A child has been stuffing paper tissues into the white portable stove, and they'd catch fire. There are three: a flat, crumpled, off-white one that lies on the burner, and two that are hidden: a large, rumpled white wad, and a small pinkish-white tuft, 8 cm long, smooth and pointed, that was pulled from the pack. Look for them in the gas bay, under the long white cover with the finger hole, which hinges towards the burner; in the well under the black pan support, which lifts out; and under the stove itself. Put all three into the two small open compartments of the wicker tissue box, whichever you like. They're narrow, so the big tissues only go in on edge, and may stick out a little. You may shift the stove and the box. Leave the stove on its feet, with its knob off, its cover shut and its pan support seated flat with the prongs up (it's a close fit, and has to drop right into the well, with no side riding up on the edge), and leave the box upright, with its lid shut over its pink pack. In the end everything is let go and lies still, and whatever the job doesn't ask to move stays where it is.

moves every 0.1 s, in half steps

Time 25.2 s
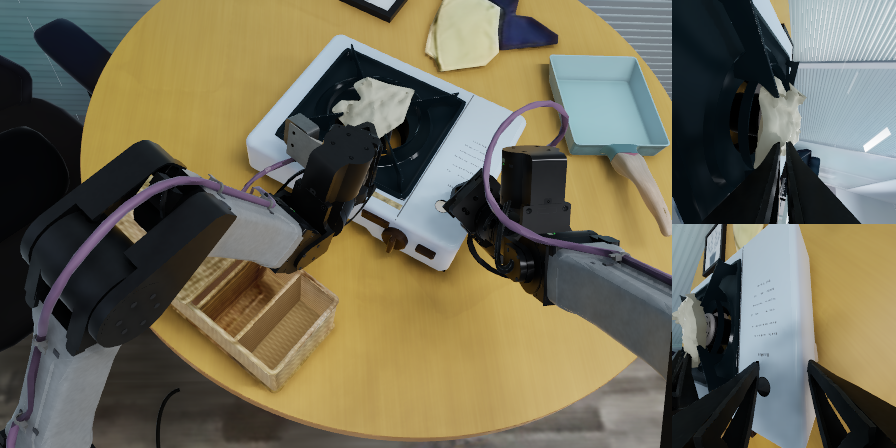C560 R553669355493571570573551456049 L520659379534527590506404526003

L500500500500500500495
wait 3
R496498503 L509488496500500500505
R494498503 L519478494
R494494503 L517448489
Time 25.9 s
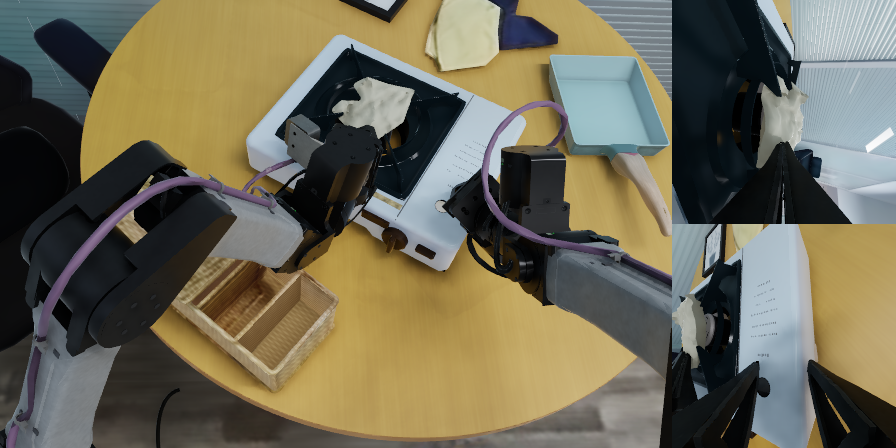C560 R553669355493571570573551455049 L521660378534528590507404527000

R495488504 L516416486
R494488503 L507416488
R494484503 L486400484506498497500
R494480503 L470402475504502500500
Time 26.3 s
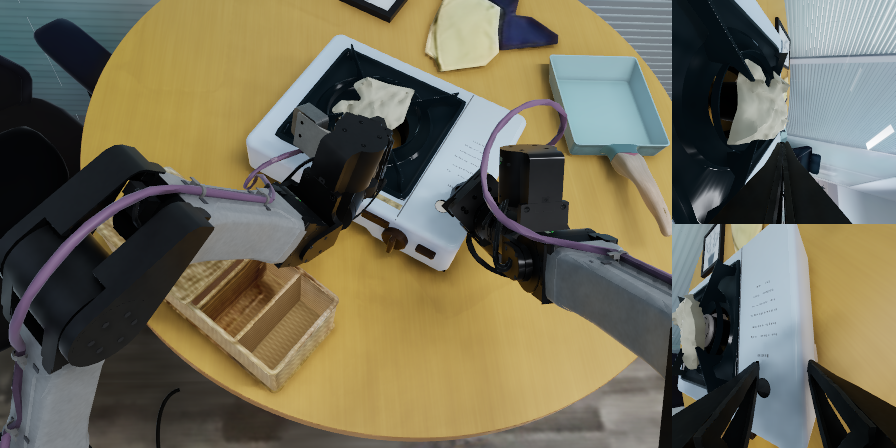C560 R553669355494571570573550455049 L523650376536528589508404527000

R493478505 L458408464504504505500
R491474504 L451428452502516517500
R491470504 L451452447503526529500
R489464503 L448476444500532538500
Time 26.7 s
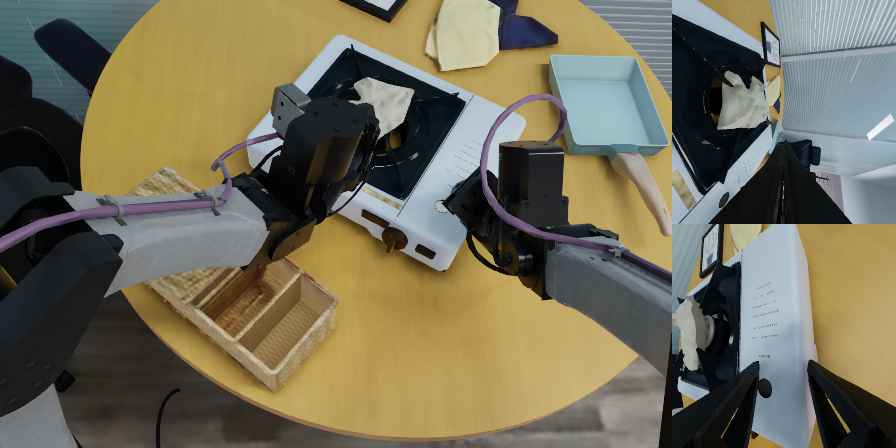C560 R553668355495572569573550454049 L516638369540528587516404523000

R489460503 L451486443500536543500
R488450505505498503500 L456486438502540544500
R486440504507498504500 L457484435502542544500
R480422508507498504500 L458486433504544545500
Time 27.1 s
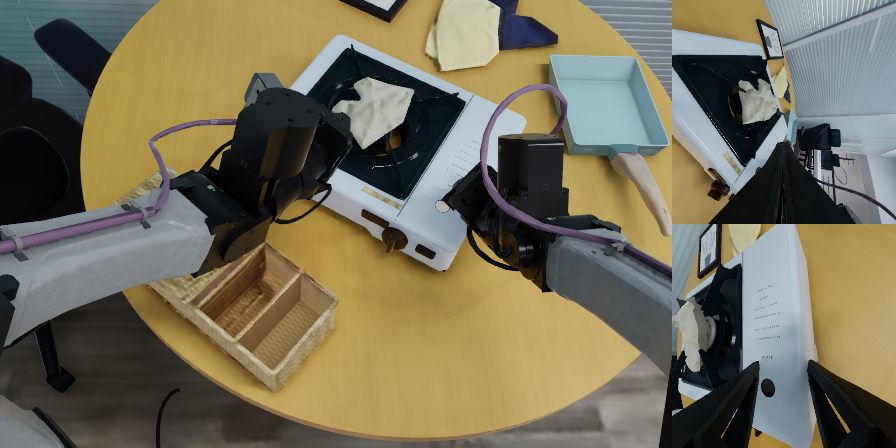C560 R553666355496574568573548452049 L509635361548536580539409517000

R472408510509498505500 L459488431502544544500
R455394521511496506500 L462496430502544544500
R439386531512496507500 L463502429499542545500
R438402528513494509500 L473510443499532536500
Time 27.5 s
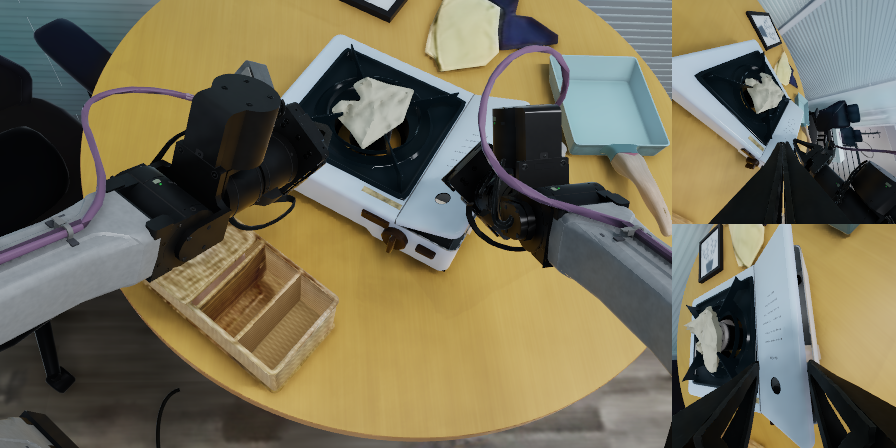C560 R551656358500574567574546450049 L503631353555544571558419506000

R421412538516492513500 L473512443498532533500
R417440533508492511500 L473508443500532534500
R449478516 L474500450501528528500
R459504513489502499500 L473492443502530530500
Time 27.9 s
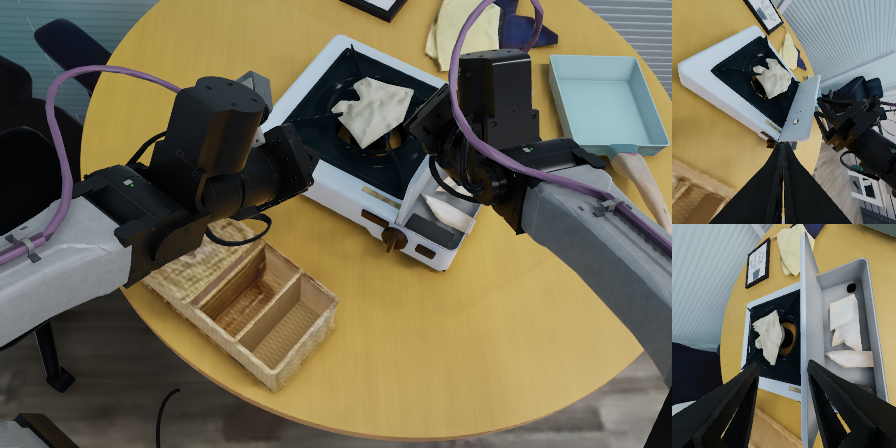C560 R535642367489565575573557462049 L500633345557554562570429497000

R468520510484506496500 L473488439503534533500
R482526504483508493500 L474486430504538536500
R496526495484508492500 L474480425506540537500
R524506481485510490500 L476484420506542539500
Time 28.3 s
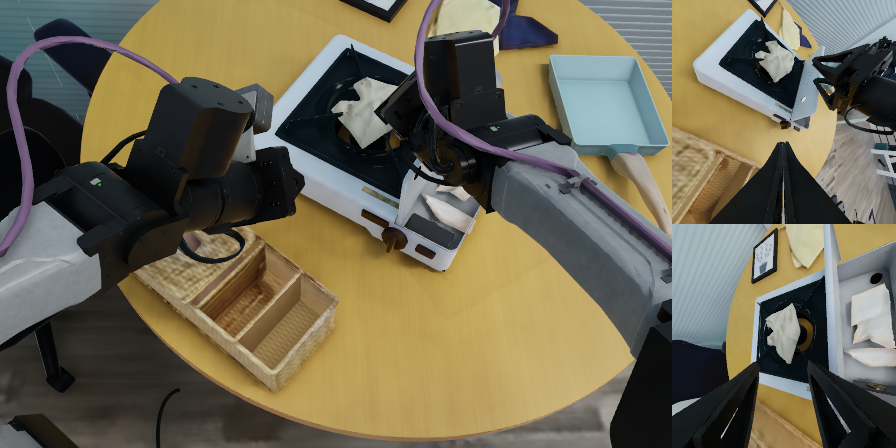C560 R528641370487566574572557462049 L495633337556563553580442484000

R540482476487510491500 L477490418505542541500
R565482462487508491500 L482494418504542540500
R588492444489508492500 L480496422505538539500
R588500440489506492500 L480494440505528530500
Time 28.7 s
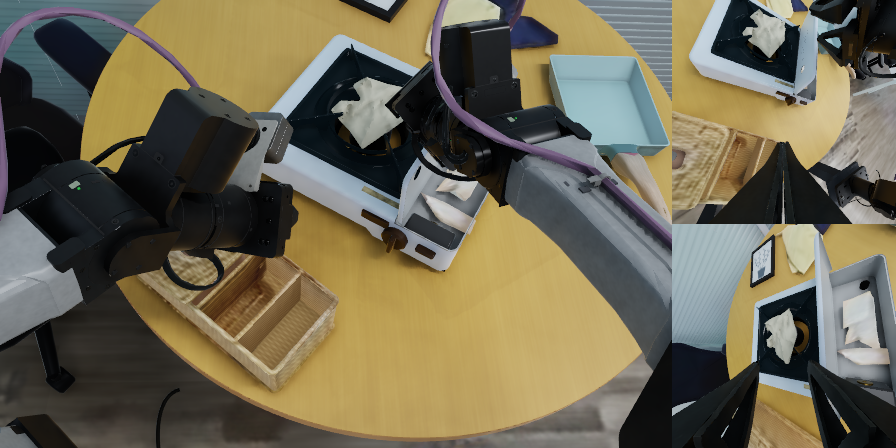C560 R533637368489566574572557459049 L494633325554573542584458466000

R592516433487504491500 L479494446504524527500
R584530434487500491500 L478490452505522525500
R588548427485498490500 L479488453507524526500
R572540441487498491500 L481486463506516519500
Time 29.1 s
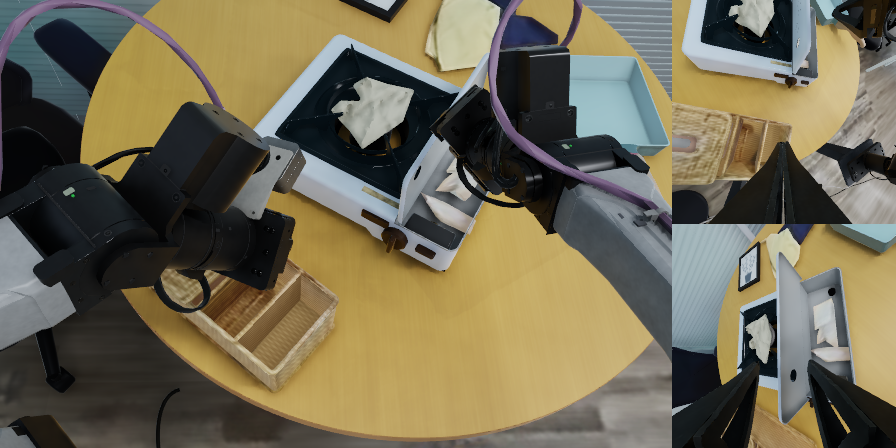C560 R545640361492569572572554456049 L493633318549580535584469455000

R551542454478494486500 L479488455506520523500
R534550466467490481500 L475488444507526529500
R522566466455490474500 L474488432508532536500
R515576472447490472500 L470488432508532536500
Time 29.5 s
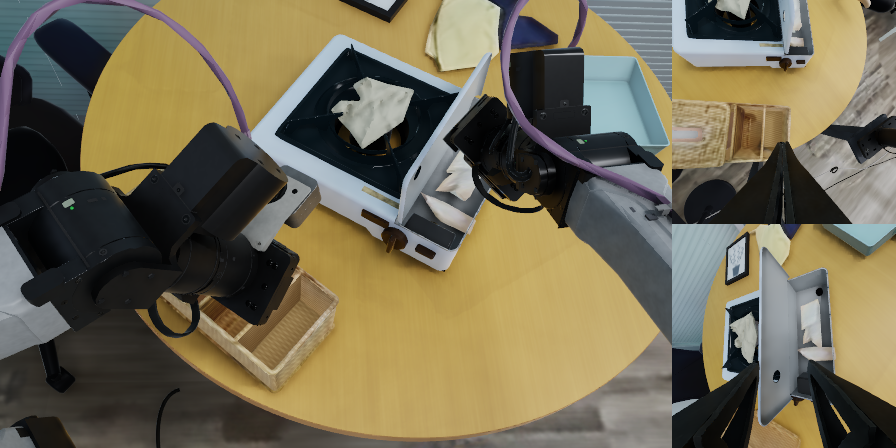C560 R548644361494575566576546454049 L492633309543585530579481441000

R516572465452494475500 L469490452507522529500
R517570459453496473495 L470492475506510519500
R519564456453496473495 L475492491503502511500
R520558463456496472500 L483488498504500505500
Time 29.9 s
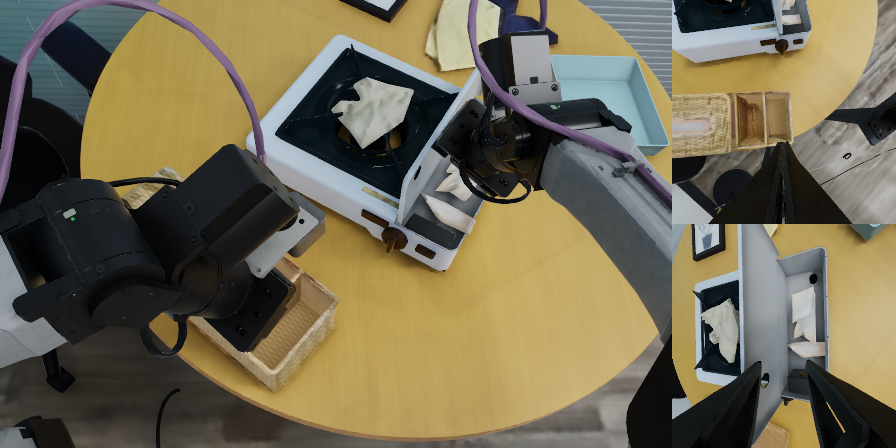C560 R547651361498585553581533451044 L489633305536589527575489435000

R522548462462498478500 L489486499
R526544455464498479500 L491486500
R526540455466498480500 L491486500
R523538460468498479500 L493486501
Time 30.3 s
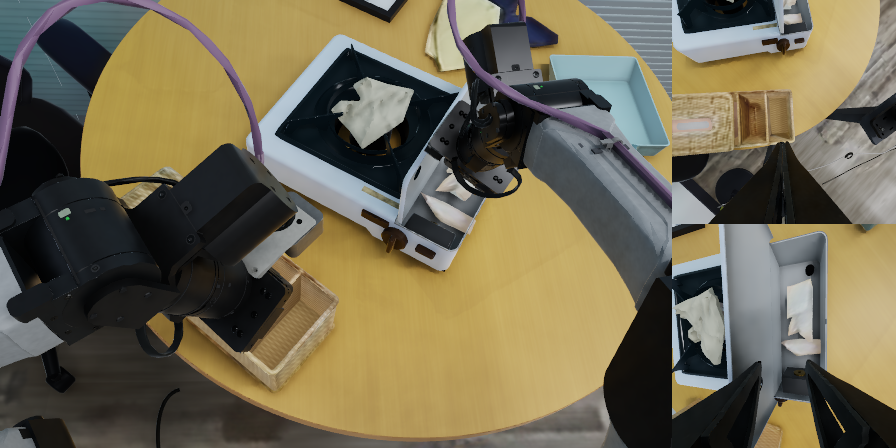C560 R547654361501589545583524450044 L489633305536589528575490435000

R522540462468498479500 L496490500
R521542459466498478500 L498496499
R523538460466498480500
R526532459471500482500
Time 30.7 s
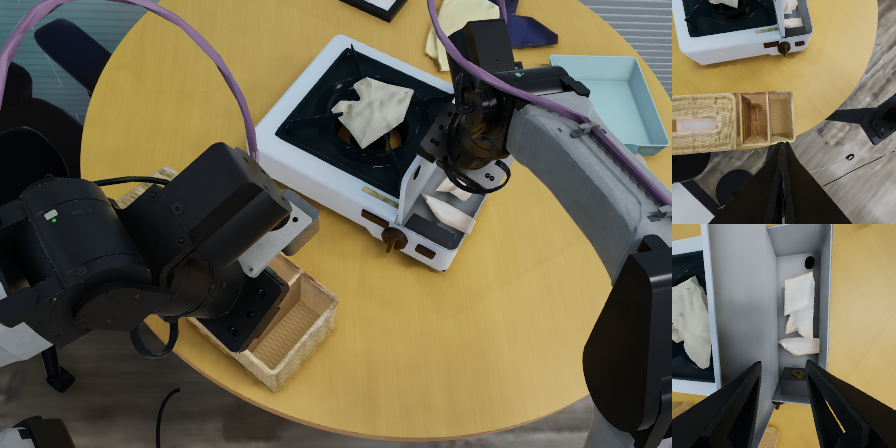C560 R546658361505592538585517450044 L488631305536589529575491435000

R527524458476500485500
R528520456478500486500
R526518459480500487500
R525518461481500488500
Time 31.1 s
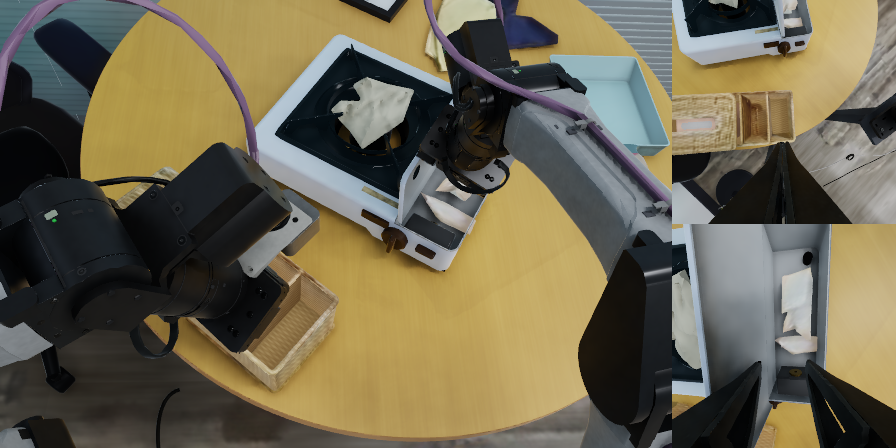C560 R546659360506593536585514449044 L488631305536589529575491435000

R526516464481500488500
R522516466483500489500
R519514472487502491500
R515510481491502495500
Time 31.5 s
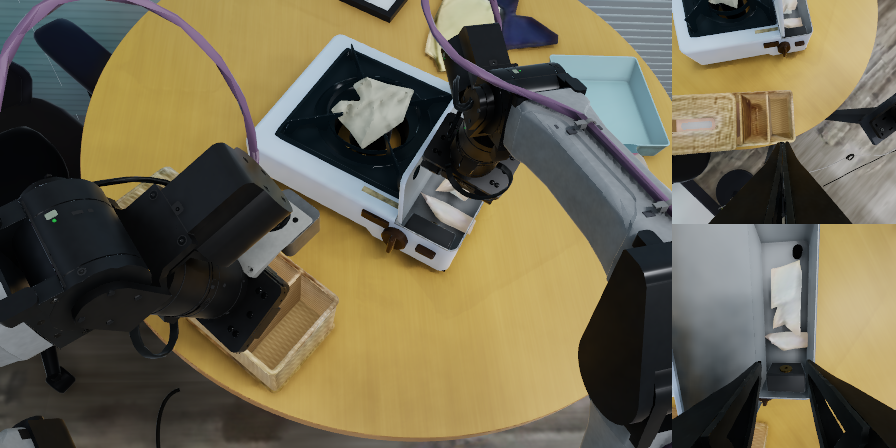C560 R548659357510595531586508449044 L488631305536589529575491435000

R509508487495502497500
R504506493
R500506496
R499506497
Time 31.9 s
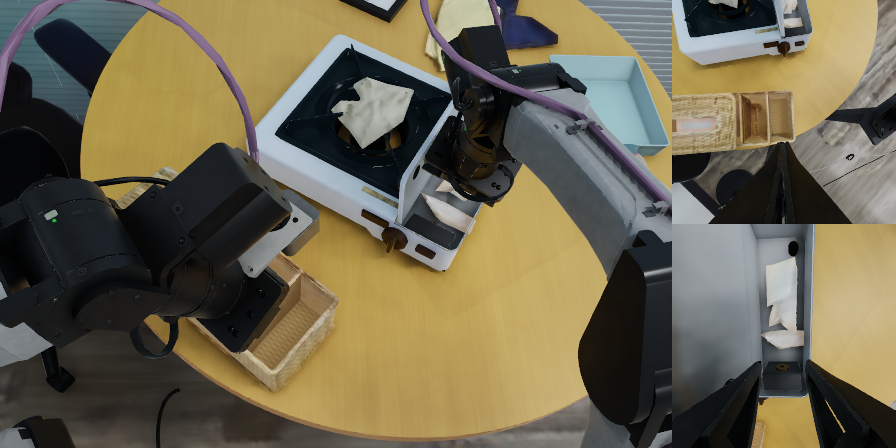C560 R549660356511595530586506449044 L488631305536589529575491435000

R501504498
R501504498
hold
hold
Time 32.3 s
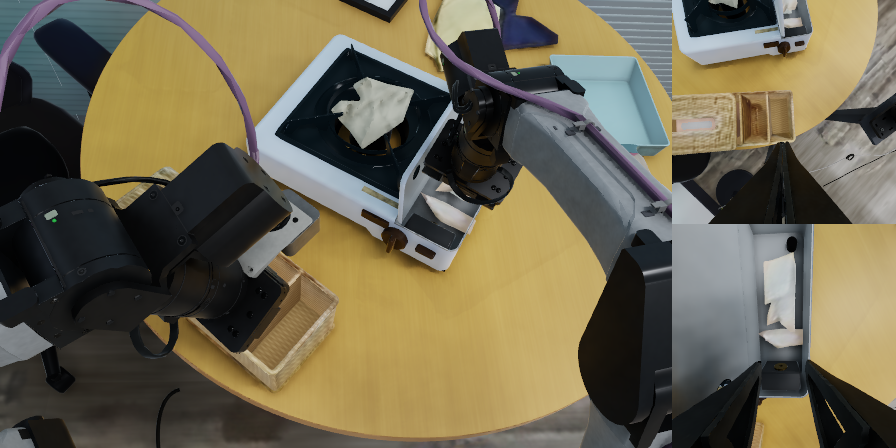C560 R549661355511595529586505449044 L488631305536589529575491435000

R498498504
R498498504
R498496504
R498498504
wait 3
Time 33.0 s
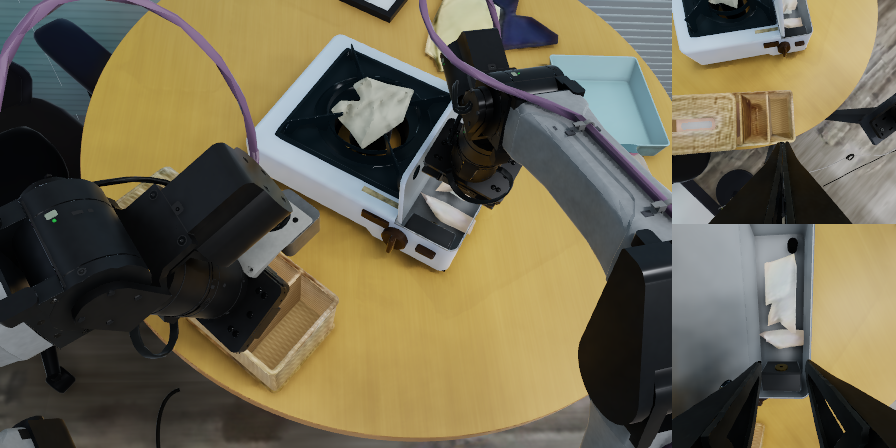C560 R549661356511595529586506449044 L488631305536589529575491435000

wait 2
R510504515500500504500 L488502527501502498514
R520510531501500507500 L476502555505504496508
R527514543501498512500 L467502575507508495500
R527518552501498512500 L472500580510514494500
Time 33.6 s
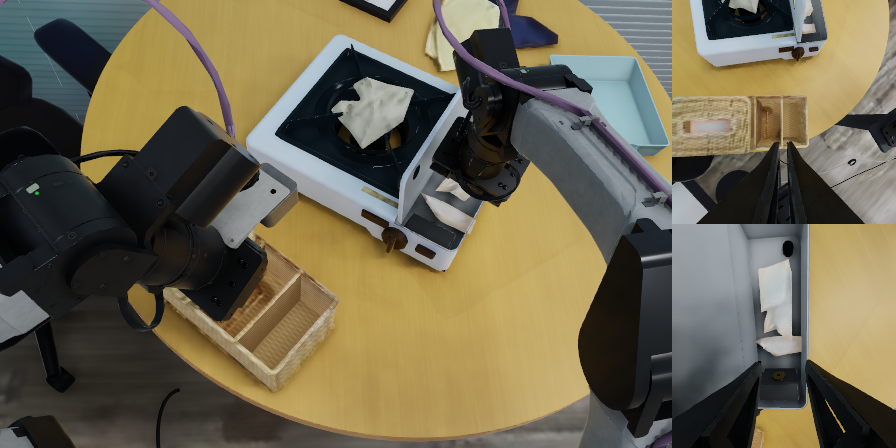C560 R553663358510596528585507447044 L483632313536588532578491438007

R520516553503496511500 L478500577510520494505
R512514549503494511500 L482502577510524494505
R505518539503492508500 L481500578510524494509
R501522532503492506500 L483494579512524490506
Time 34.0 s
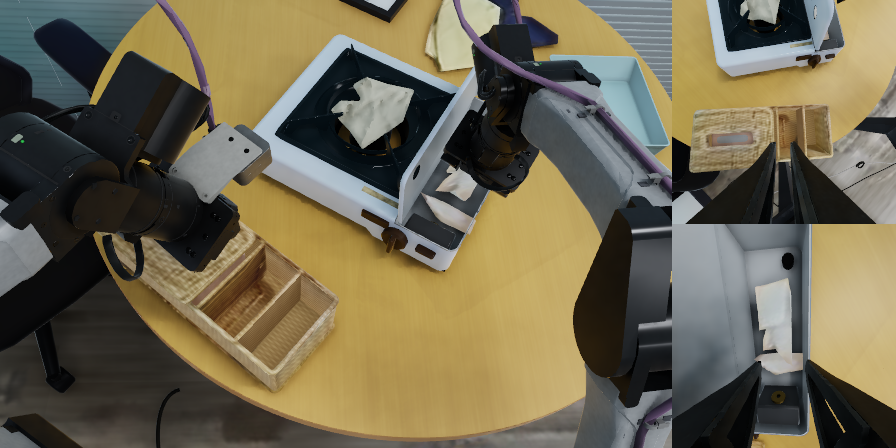C560 R556667364507596528584509447044 L476634326537587532576492435015

R499524527503494504500 L485488580515524490500
R498526526 L487480586517524489506
R499530524502496501500 L487476590518524487506
R500532525 L485476589517524489500
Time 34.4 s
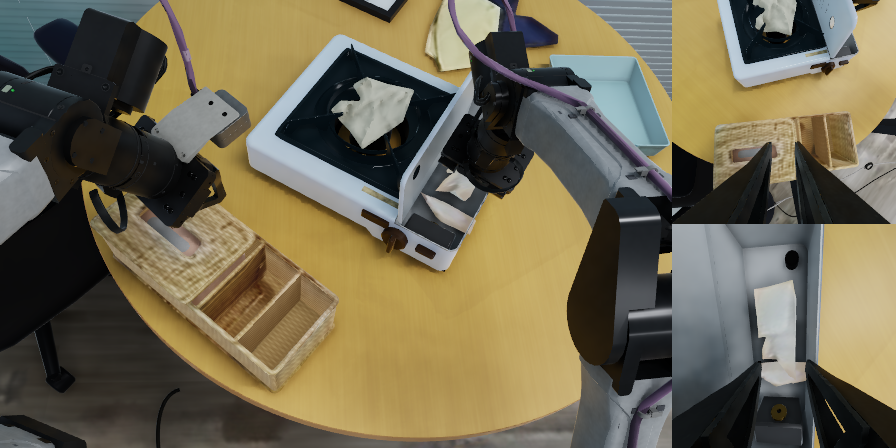C560 R556672366506596527585509448044 L471635338541585533572492431022

R501528523500496500500 L483478588517522489507
R500524521501498498500 L483478588517522489507
R500518521 L482480586517522489500
R500514521502498496500 L481480587517522489506
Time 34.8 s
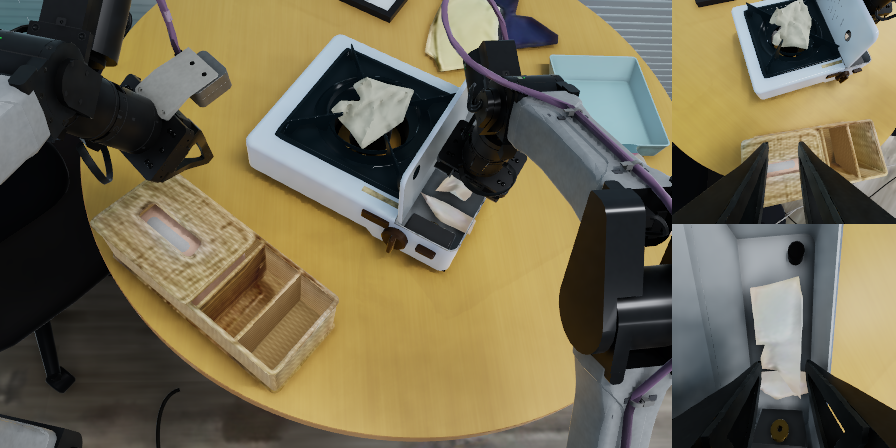C560 R556677368506596527585509448044 L466635352546582534568493427030

R501516519 L480482586517520489506
R500516518500498496500 L480482582515520488500
R502512514 L489482560515516490500
R503512511498498495495 L493482548512516490506
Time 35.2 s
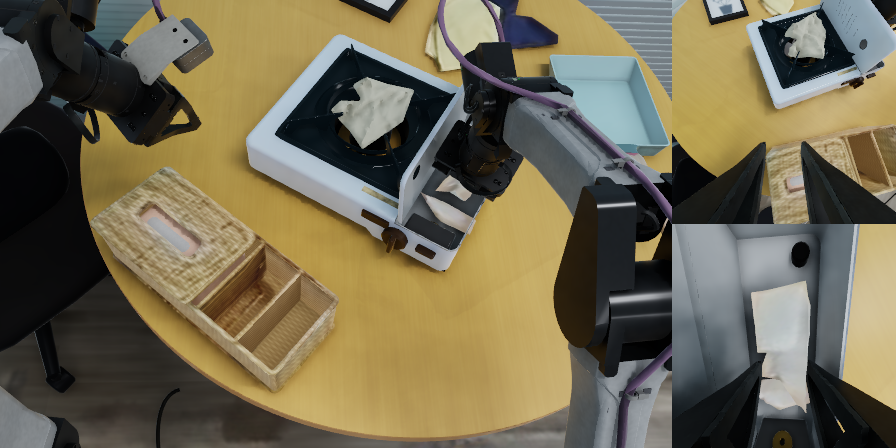C560 R556679369507596527585508448043 L462635363549579536564495423035

R504512509498498495495 L497482541511514492506
R502510510 L493482544509512491500
R502506510 L491490538506510492500
R503506508 L492492528504510493500
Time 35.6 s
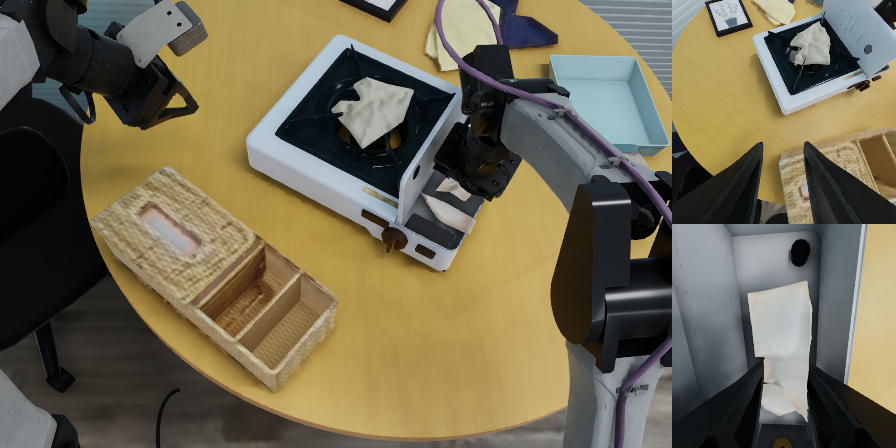C560 R556680370508596526585507448039 L460634369552577537562497421040

R503506508498498495500 L495492522504510493500
R503508508 L496490520504510493500
R503508508 L497492519502508492500
R502506505 L495494518501508494500
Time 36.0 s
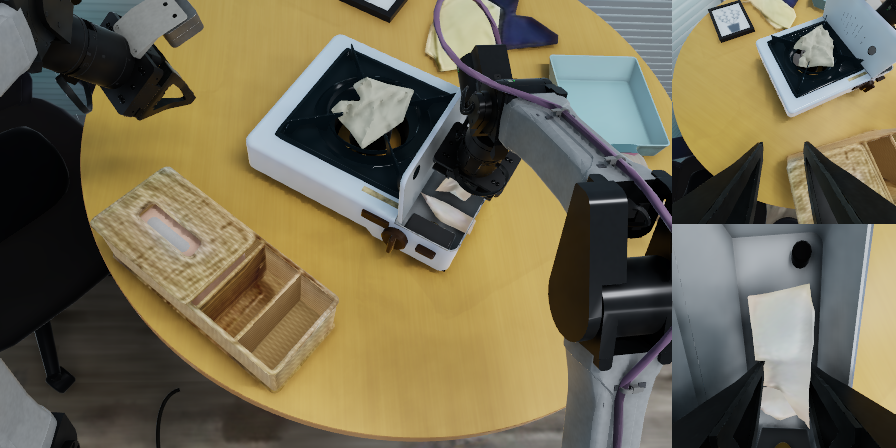C560 R557681370508596526585507448039 L459634373553576538560498420040

R502506505 L496494516501506494500
R500506504 L497494510499506493500
R500504504 L500494504499506493500
R501504503 L501494503499506493500
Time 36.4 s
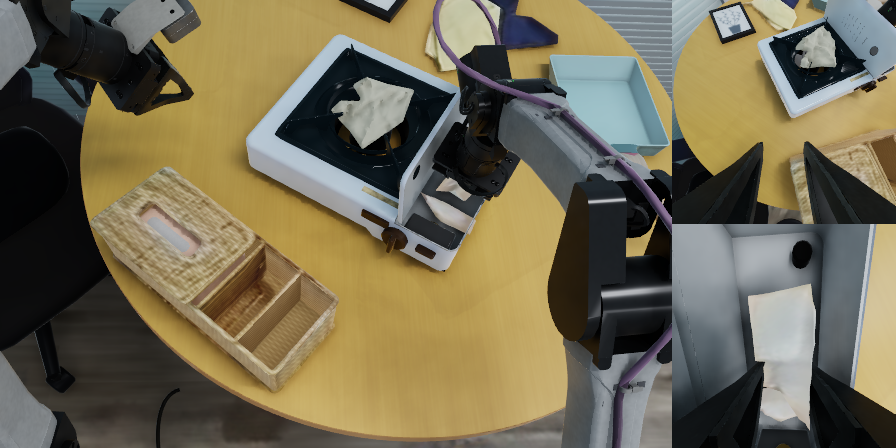C560 R557681370509596526585507448039 L458634374553576538559498419040

R501504503 L502494501498504495500
R501504503 L501494503498504495500
R501504503 L501494503498504495500
L501496503500504496500
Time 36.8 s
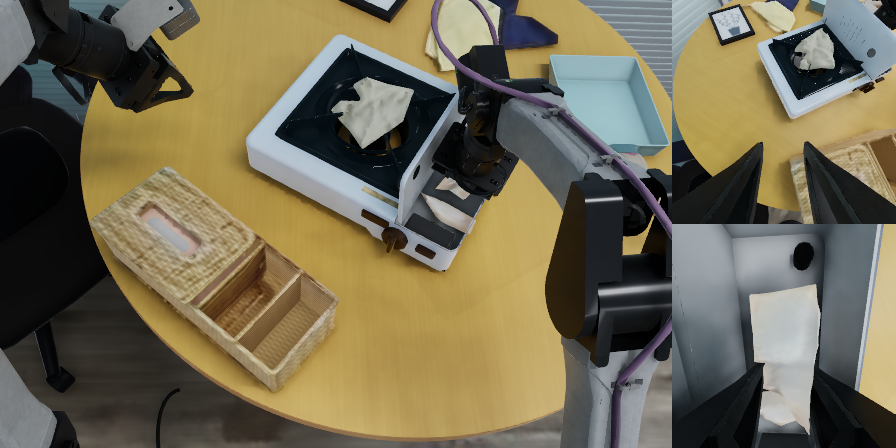C560 R557682371509596526585506448039 L458633374555575537558497419040

hold
hold
hold
hold
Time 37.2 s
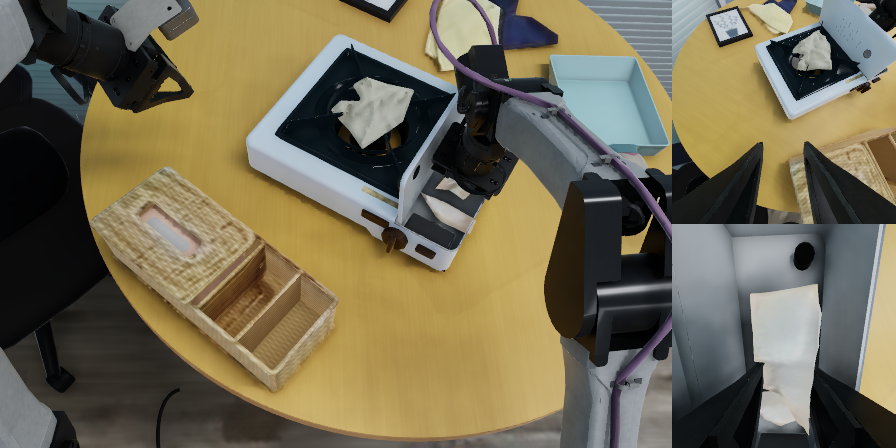C560 R557682371510596526586505449039 L459633374556575536557496418040

hold
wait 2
R500498500500500500495
R500498500500500500495
R499498502500500500494
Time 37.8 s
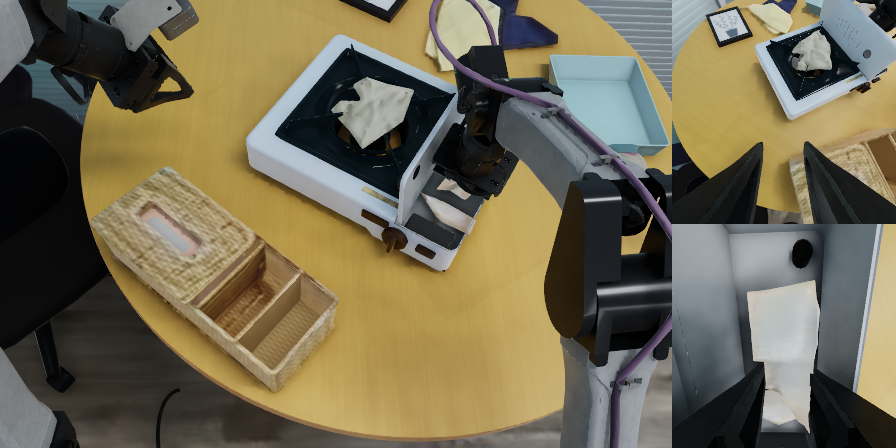C560 R557682370510596525586504449034 L459633374556574536557496418040

R498498504502500501494
R498498504502500501494
R499500502502500501494
R499500502502500501495
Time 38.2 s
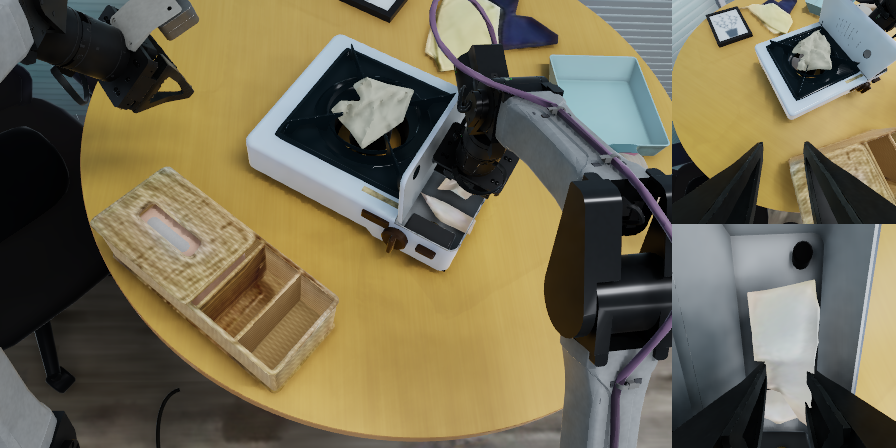C560 R557682371510596525586504449032 L459633374556574536557496418040

R499500502502500501495
R497480501503500504507
R496458498503500506500
R494426490506500510500
R493392483507500513500
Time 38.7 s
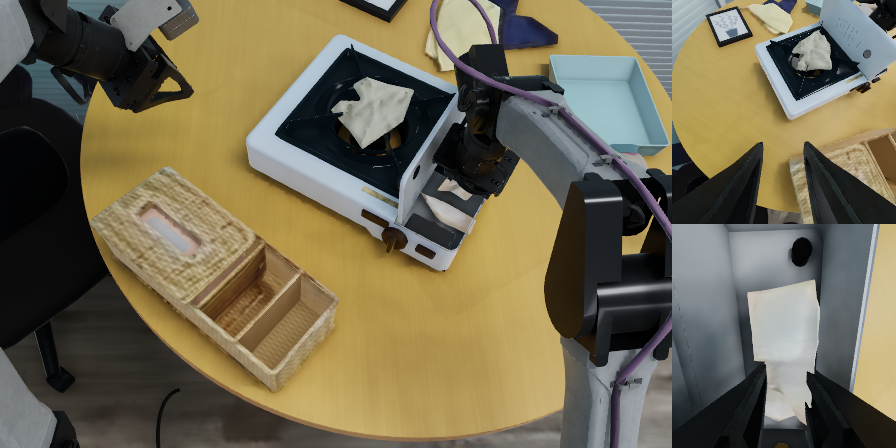C560 R557680369509597524586504449032 L459633374556574536557496418040

R490354468510500515500
R487326457513500514500
R488360462512500511500
R482398448507500508500
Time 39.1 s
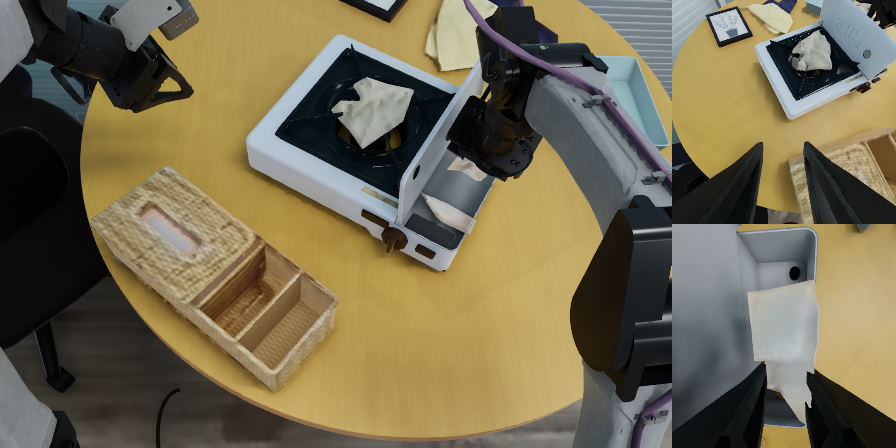C560 R556661366506595530586510450032 L459633374556574536557496418040

R475438431501502507500
R466458410496502507500
R471464426496502507500
R471458431501502507500
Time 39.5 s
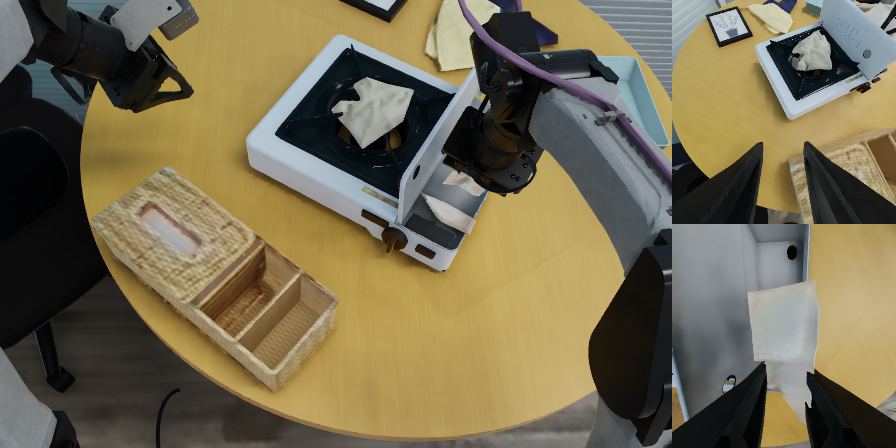C560 R551656356505596528586510451032 L459633374556574536557496418040

R474458430503504506500
R468462411502504505500
R473464431504504505500
R470462437504506505500
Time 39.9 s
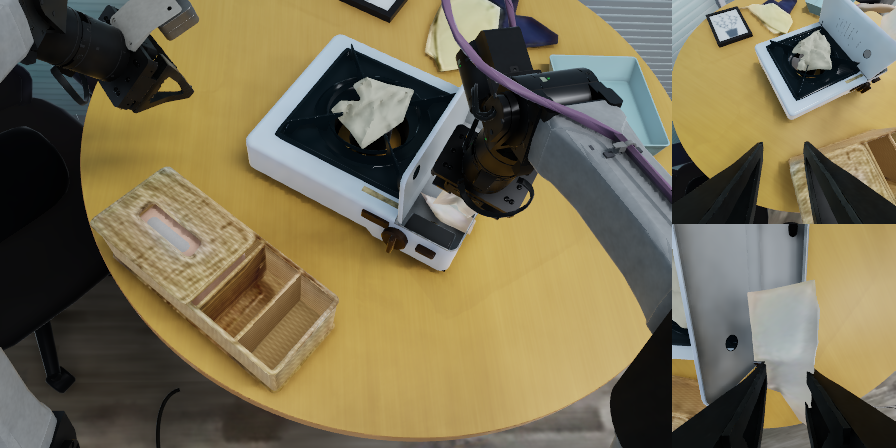C560 R546652346503596529587512452032 L459633374556574536557496418040

R469468434500508504500
R463472420496508503500
R470476432496508503500
R466476435495510504500
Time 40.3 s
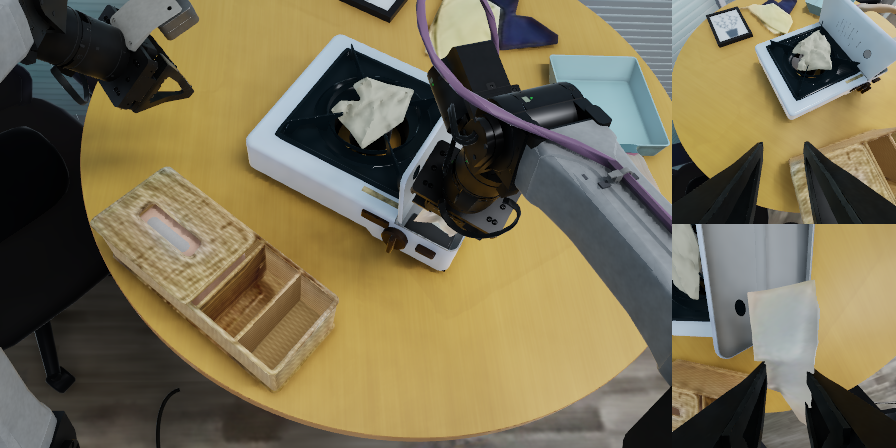C560 R539649337502596528587513452032 L459633374556574536557496418040

R461478437495512504500
R449480428493512505500
R460482438494510503500
R462480439493512505500
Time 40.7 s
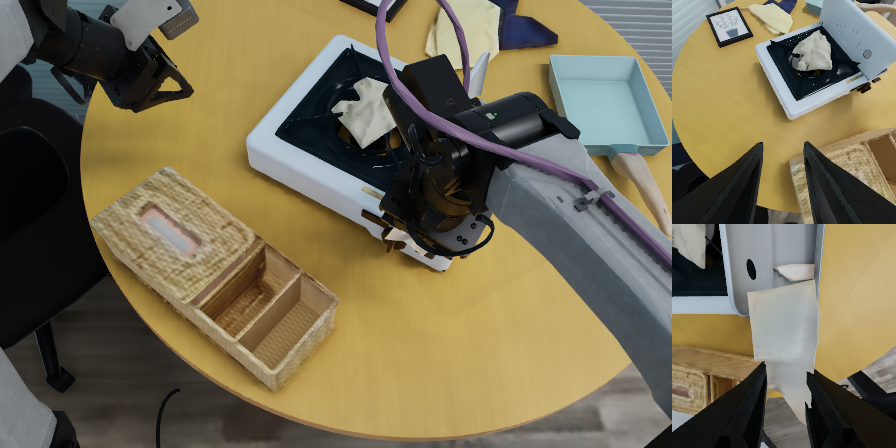C560 R529647329500597525586512451032 L459633374556574536557496418040

R462478439493516505500
R449474433493516505500
R458472446495512506500
R455470456496514507500
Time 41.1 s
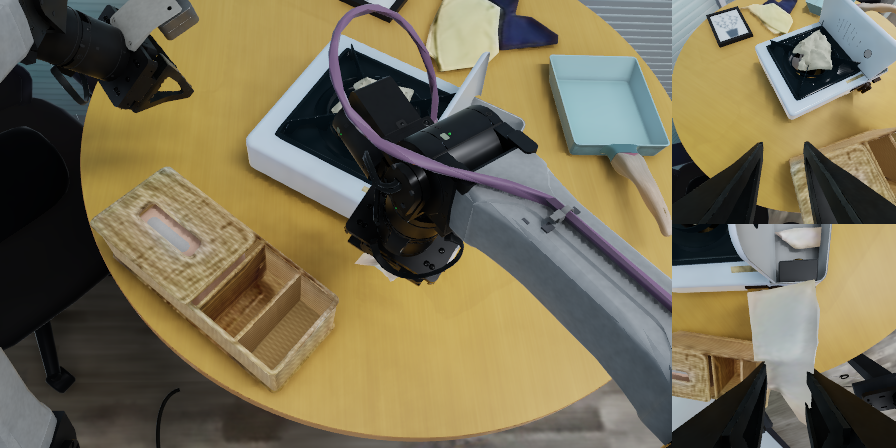C560 R521647321500598520585511448032 L458633374556574536557497418040

R448474461496514507500
R434478458494514508500
R447490463493512505500
R447502472489512503500
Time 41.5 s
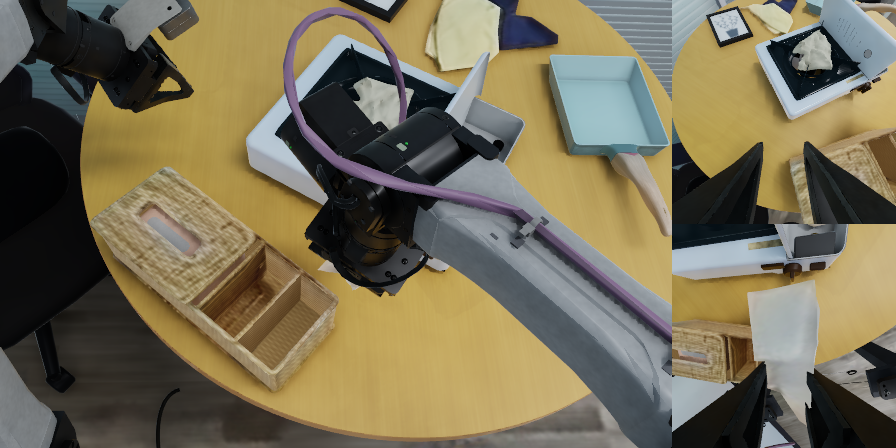C560 R510644317497598521583514446032 L458633374556575536557497418040

R443508479486514504500
R425508483488514505500
R440504482490510506500
R440506482488510505500
